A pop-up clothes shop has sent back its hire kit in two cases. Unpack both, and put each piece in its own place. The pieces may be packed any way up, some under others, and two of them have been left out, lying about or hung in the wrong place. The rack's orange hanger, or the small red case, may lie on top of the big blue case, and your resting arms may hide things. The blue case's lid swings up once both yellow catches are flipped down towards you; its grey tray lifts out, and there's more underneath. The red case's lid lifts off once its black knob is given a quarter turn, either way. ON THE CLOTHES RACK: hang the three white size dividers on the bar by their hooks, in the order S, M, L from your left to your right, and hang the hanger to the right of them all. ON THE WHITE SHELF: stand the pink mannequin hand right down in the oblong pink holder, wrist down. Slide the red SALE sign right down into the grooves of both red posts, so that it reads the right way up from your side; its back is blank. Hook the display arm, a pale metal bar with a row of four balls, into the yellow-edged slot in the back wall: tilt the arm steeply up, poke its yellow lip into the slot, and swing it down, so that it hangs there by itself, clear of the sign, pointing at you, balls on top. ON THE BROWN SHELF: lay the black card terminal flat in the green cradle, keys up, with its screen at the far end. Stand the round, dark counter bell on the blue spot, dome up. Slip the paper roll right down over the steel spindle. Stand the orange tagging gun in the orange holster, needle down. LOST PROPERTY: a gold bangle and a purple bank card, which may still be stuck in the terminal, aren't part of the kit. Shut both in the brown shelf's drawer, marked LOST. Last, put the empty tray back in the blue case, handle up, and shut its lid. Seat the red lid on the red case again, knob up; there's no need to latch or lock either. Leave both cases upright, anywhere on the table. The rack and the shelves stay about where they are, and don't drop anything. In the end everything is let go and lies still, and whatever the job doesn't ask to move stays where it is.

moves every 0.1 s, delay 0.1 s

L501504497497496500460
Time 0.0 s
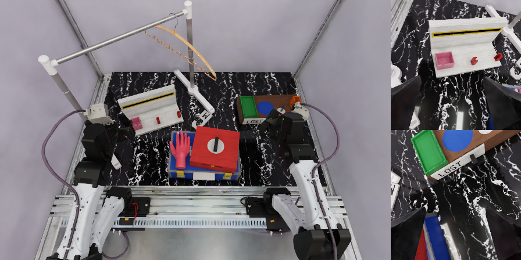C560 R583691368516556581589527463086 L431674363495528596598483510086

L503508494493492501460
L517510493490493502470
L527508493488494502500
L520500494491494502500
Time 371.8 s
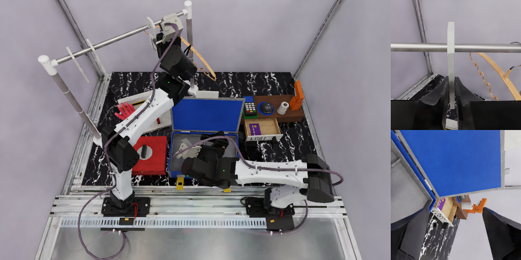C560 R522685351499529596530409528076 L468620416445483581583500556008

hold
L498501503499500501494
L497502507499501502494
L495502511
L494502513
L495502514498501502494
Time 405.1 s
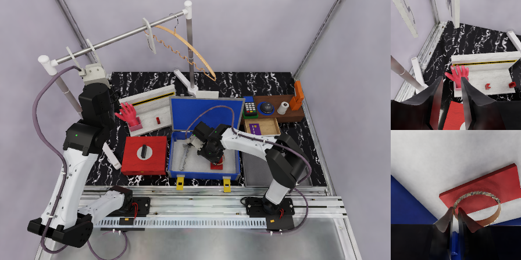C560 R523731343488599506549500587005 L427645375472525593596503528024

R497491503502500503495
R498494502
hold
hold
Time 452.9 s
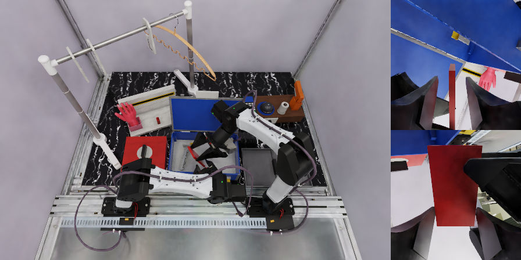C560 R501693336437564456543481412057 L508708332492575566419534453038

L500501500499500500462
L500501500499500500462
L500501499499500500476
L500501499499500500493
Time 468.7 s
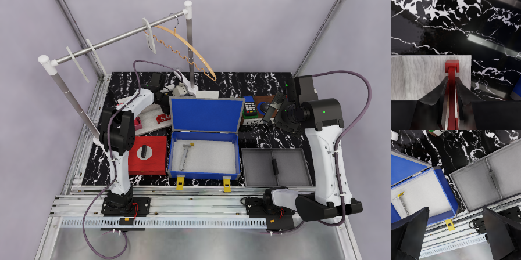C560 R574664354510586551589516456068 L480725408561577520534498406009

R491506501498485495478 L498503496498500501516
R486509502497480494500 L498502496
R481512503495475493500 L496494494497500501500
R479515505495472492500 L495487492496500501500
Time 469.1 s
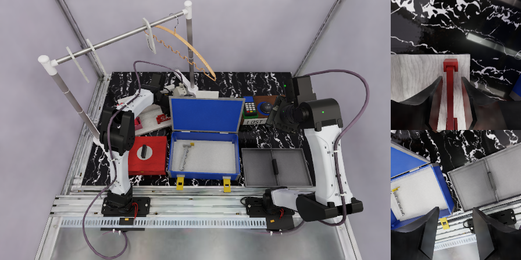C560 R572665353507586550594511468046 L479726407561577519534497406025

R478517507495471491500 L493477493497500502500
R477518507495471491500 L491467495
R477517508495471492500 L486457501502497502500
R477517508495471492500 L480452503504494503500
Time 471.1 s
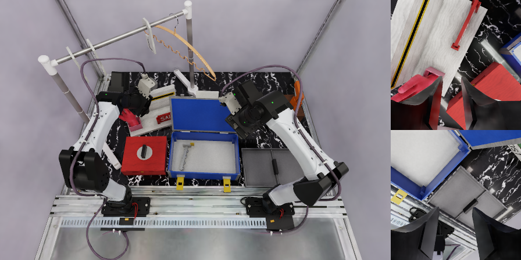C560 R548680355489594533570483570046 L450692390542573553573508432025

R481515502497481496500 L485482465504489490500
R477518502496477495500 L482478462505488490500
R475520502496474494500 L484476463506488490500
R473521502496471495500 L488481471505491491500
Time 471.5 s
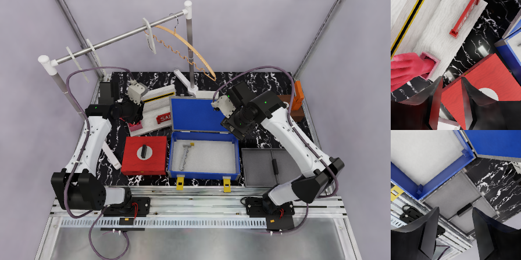C560 R544683355488595529555482581046 L443689379539569561581505442025

R473520502497470495500 L492487476503493492500
R473521502497469495500 L498492487501496494500
R473522501496469494500 L502495493500498496500
R472522500496469494500 L504495496500500497500
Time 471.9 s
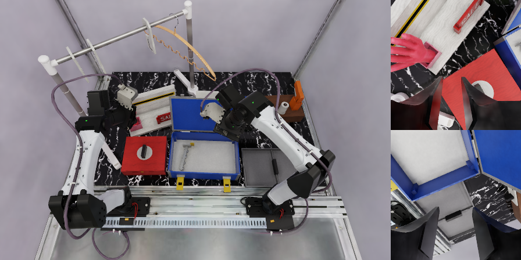C560 R537687356487596524531481593046 L440687374538565566585504447025

R472523500496469495500 L504495496
R471521500496469496500 L503495496
R471519500497469496500 L504495496
R470520500496469496500 L504495497
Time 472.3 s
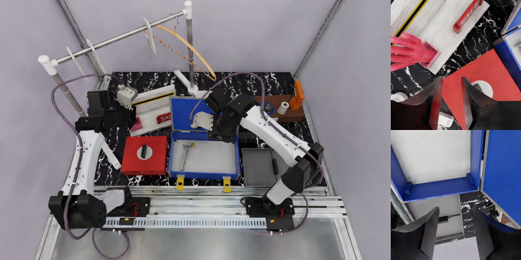C560 R531693356487598517503483599046 L440687374538565566585503447025

R469519500497468497500 L503496498
R469517501497468498500 L501497499
R468515501497468499500 L500498500
R467514500497468499500
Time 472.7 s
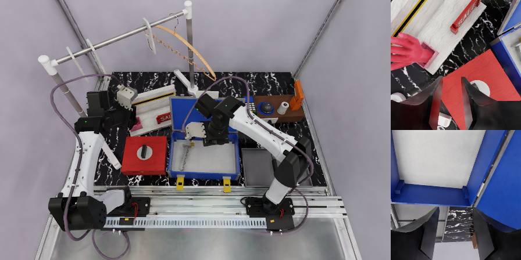C560 R525699356489599510475487596046 L441686373540564565585501447025

R467515499496468499500
R467517498496468499500 L500498501
R467517498495468499500 L500498501
R468517497495468500500 L500498501
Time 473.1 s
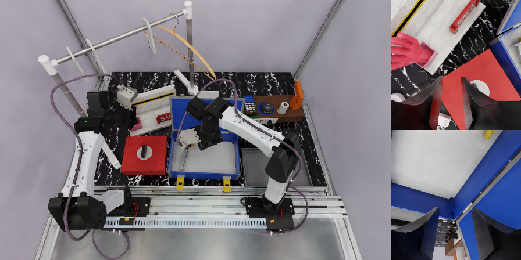C560 R518703357490599506452490587046 L441686373540564565585501447025

R468517497494468500500 L499498501
R469518495494468500500 L499498501
R468518495494468500500 L499498501
R469520493493468499500
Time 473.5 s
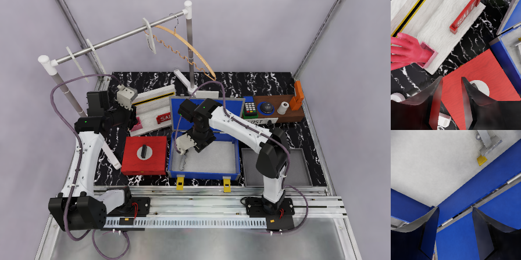C560 R509708359490600500428493569046 L441686373540564565585501447025

R469520492492468499500 L500498501
R471520491492468499500
R473520489491469499500
R473519489492471500500 L499498501
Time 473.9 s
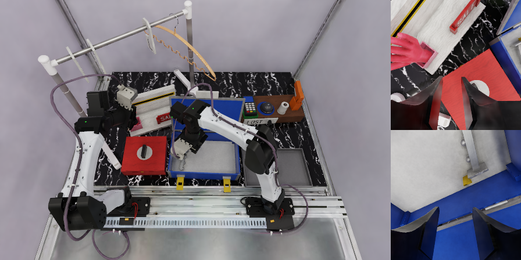C560 R501713360492600495411495546046 L441686373540564565585501447025

R473517491492474501500 L499498501
R481513490493481500500
R486515489494486500500
R491517488494490500500
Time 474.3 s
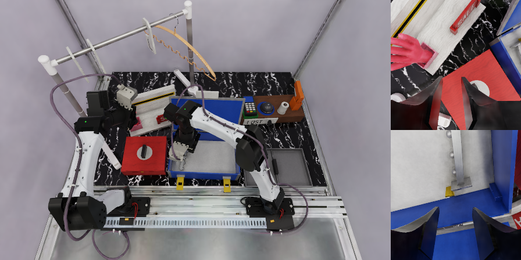C560 R494717361492599491404495529046 L441686373540564566585502447025

R491518488494491500500
R490520489495493500500
R492520489495494499500
R495519488494496498500
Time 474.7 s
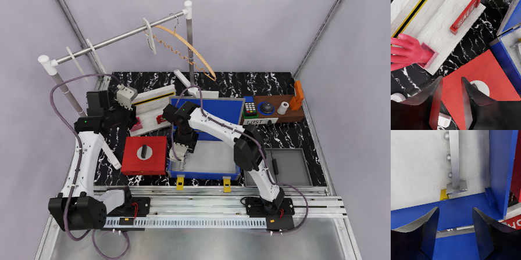C560 R492719362491599491403493524046 L441685373540564566585502447025

R499519486494497497500
R501521485493498497500
R502521485493498497500
R502520485493498497500
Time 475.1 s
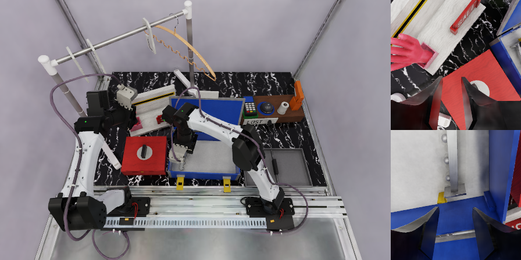C560 R492721361492599490403495524046 L441685373540564566585502447025

R501516486494498497500
R500514486494498498500
R500514486494498498500
R501514486494498497500
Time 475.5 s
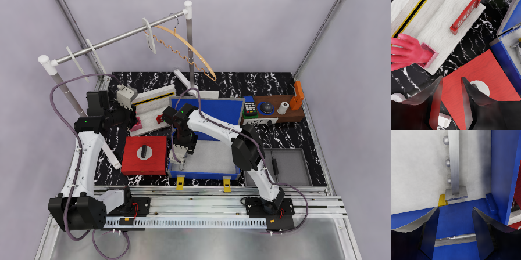C560 R492722361492599490403495524046 L441685373540564566585502447025

R501513486494498497500
R501511487495498498500
R502508490496499498500
R502503494497499499500
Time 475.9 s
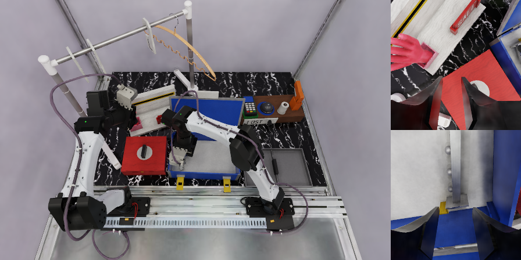C560 R492726358494599486403498522046 L441685373540564566585502447025

hold
hold
R501498501
R501498502
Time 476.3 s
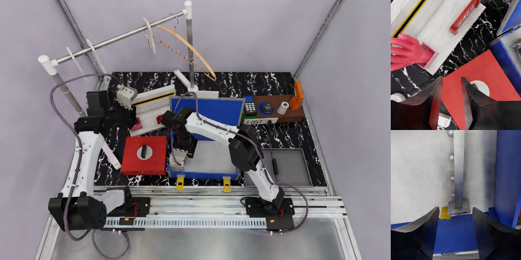C560 R492726357495599484402498522046 L441685373540564566585502447025

R500498502
R500498503
R499498502
R499498502
R498498502
R499498502
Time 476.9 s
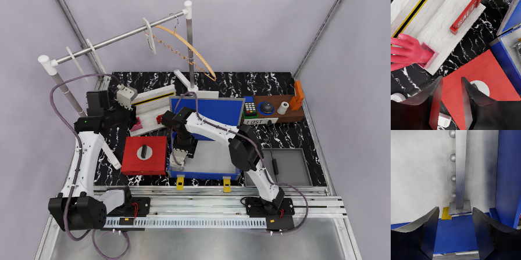C560 R493726357495599484402498522046 L441685373540564566585502447025

R499499502
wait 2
R498505501501500501500
R495511503502500502500
R496515502
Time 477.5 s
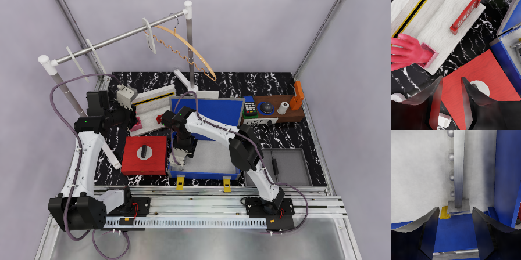C560 R492725357494599485402497522046 L441685373540564566585502447025

R498519501
R500520500
R500518501
R499517501501500500500
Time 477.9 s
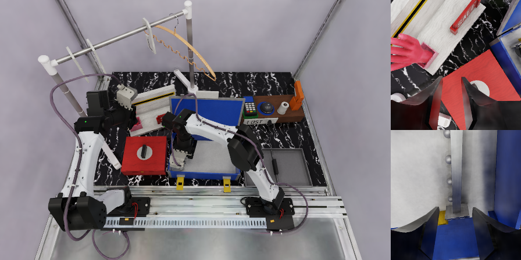C560 R491729358493599485402496522046 L441685373540564566585502447025

R500517500
R501516500
R503516498500500498500
R504515497
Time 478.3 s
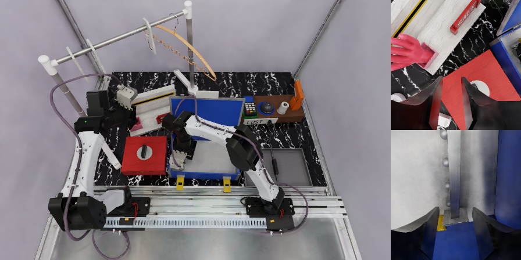C560 R491732358493599485402496522046 L441685373540564566585502447025

R504514497
R504512497
R503510498
R502508499
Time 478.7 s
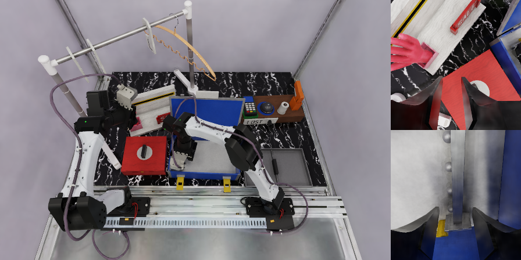C560 R492734358493599485402497522046 L441685373540564566585502447025

R503507498
R503507498
R503507498
R502505498
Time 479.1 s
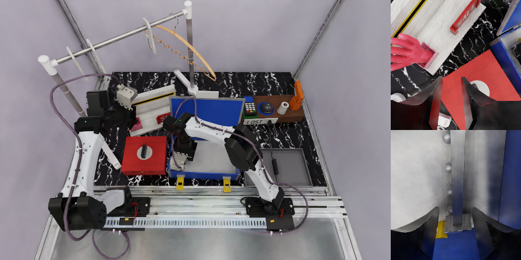C560 R492735357494599485402497522046 L441685373540564566585502447025

R500502500
hold
hold
hold
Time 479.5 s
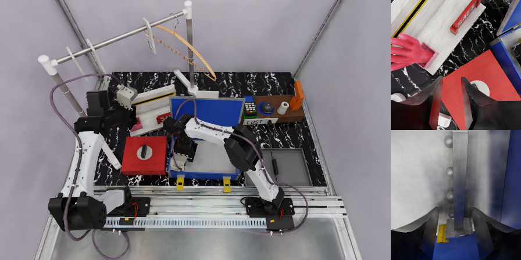C560 R492736357494599485402497521046 L441685373540564566585502447025

hold
hold
R501500500499500499462
R501499500499500499462
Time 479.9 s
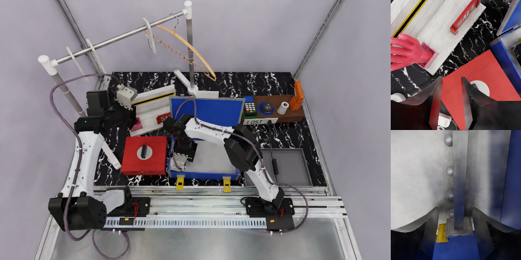C560 R492736357494599485402497521034 L441685373540564566585502447025

R501499499499500500474
R501499500499500500488
R501499499499500500488
R501499500499500500488
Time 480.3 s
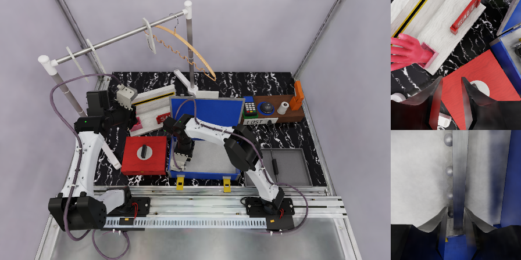C560 R492736357494599485402497521021 L441685373540564566585502447025

R501499500
R500499500
R501499499499500499490
R502499497
R503492497498500498490
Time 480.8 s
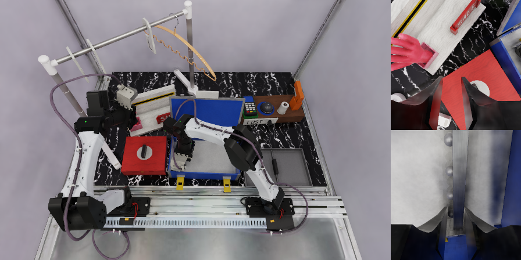C560 R493736357495599485402498521021 L441685373540564566585502447025

R504485497
R501480499
R496478502501500502490
R495483503501500503490
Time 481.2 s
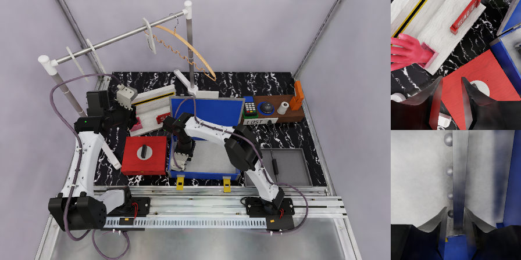C560 R493732357497599484402500521021 L441685373540564566585502447025

R497489502
R498492501
R496492501
R496492501
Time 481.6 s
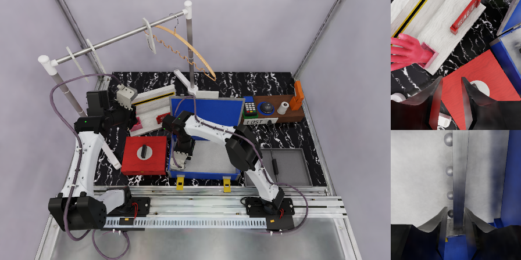C560 R493732356497599483402501521021 L441685373540564566585502447025

R496492502501500503490
R496492502
R496492501
R496493500
R497494500
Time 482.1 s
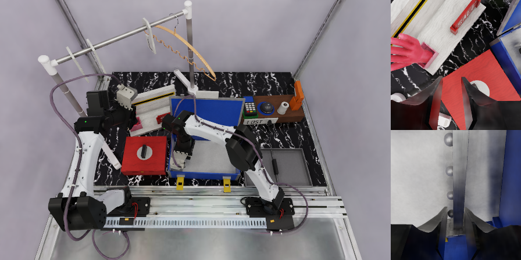C560 R493731357496599484402500521021 L441685373540564566585502447025

R498495500
R498495500
R499496500
R499496500
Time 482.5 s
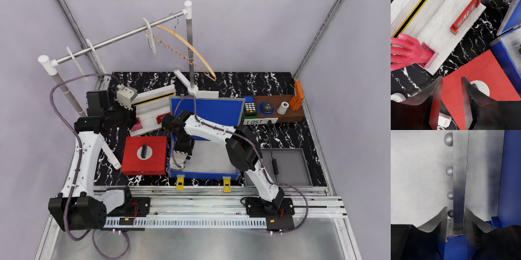C560 R492731357496599484402499521021 L441685373540564566585502447025

R499496501
R499497500
hold
hold
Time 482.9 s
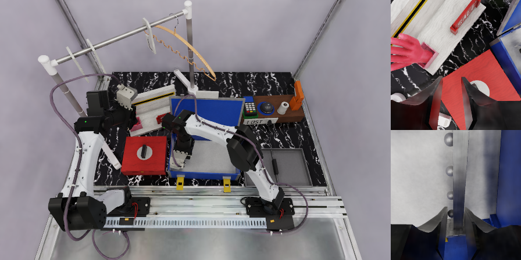C560 R492730357495599484402498521021 L441685373540564566585502447025

hold
R499498498498503502490 L502500496500503502518
R498495496496506505490 L504500492500506505518
R498488494493511509490 L509498486502511509513
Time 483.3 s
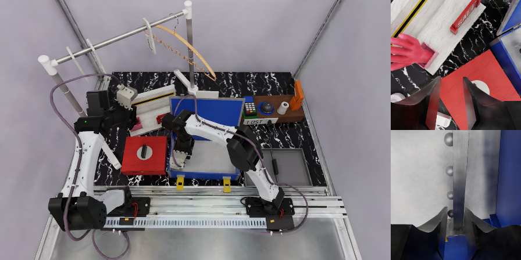C560 R492729356493598483402497521021 L441686373540565565584502446042

R500483492491515512490 L513494482504515512500
R504481491489519513490 L519490478506520514500
R507481490487521514490 L520487476507522515500
R506482487485521514490 L520487476507522516500
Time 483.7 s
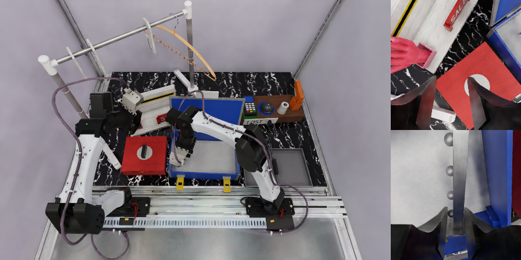C560 R492721354478595479407486534021 L446684368543566562574513434043

R505483486483521514490 L519489476507522517500
R503483485481519513490 L519490476507522517500
R503484484479518513490 L518491476507521517500
R503485482477517513490 L517490477507521517500
